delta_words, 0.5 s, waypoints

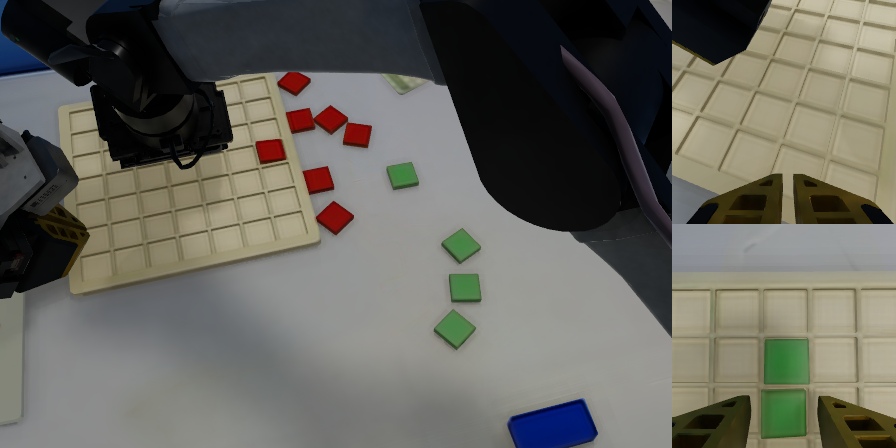R -148 521 438, -12 87 47, 97 0 25, 33. L -220 527 334, 63 63 45, 56 3 -83, 4. Camera 546, 0 84 55, 100 0 0

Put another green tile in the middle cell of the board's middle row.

R right 11 up 43 near 6 tipaway 2 cw 1 tipleft 4 open 17 L down 12 near 11 tipnear 4 ccw 1 tipleft 1
